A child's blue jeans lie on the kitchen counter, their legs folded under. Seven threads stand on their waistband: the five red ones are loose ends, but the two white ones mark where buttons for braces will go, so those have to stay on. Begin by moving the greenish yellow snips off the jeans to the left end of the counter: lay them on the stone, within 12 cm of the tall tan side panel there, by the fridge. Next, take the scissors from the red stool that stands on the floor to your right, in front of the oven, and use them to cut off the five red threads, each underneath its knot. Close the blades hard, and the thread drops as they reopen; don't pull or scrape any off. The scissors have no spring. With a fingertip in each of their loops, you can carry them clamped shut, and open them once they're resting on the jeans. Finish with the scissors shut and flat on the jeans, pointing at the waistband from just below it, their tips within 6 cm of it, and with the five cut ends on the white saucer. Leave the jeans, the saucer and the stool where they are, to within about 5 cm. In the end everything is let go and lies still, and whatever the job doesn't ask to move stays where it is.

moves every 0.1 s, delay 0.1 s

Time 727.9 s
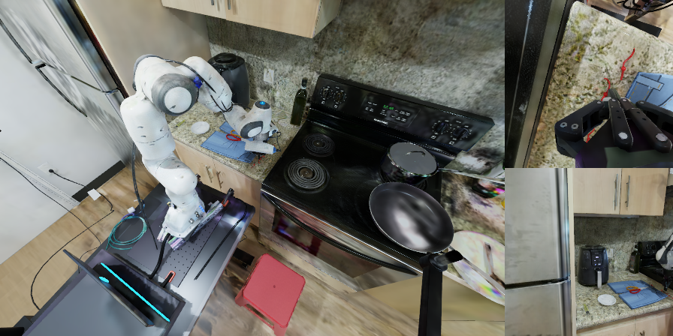C553 R508712431498600500402498519000e438571377

R498464492500502498500
R499476491499503498500
R499484491499503498500
R499488491498503498500
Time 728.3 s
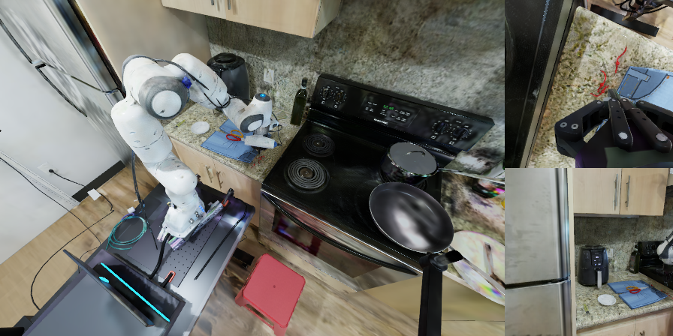C553 R508704432498600501402498518000e434569372

R499489491498503498500
R499489491499503498500
R499489493500503498500
R498491495
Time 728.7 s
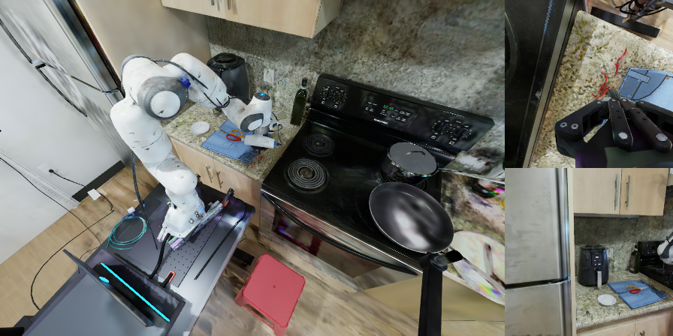C553 R509703431499600500402499520000e434569371

R497494496
R497498498
R498501499
R500502500
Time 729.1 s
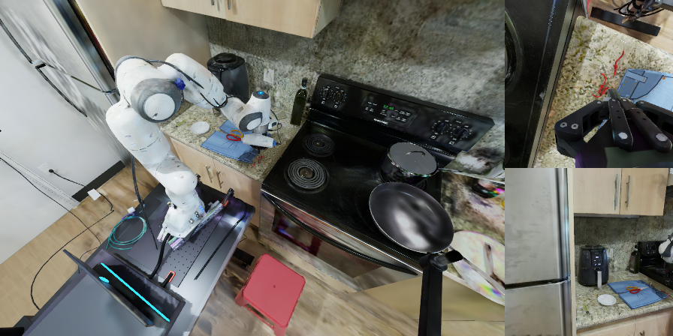C553 R508701430500600501402500521000e431568368

R501502501
R502502501
R502502501
R502502501
R502502501
R502502501
R502502501
R502502501
R503504503500505500526
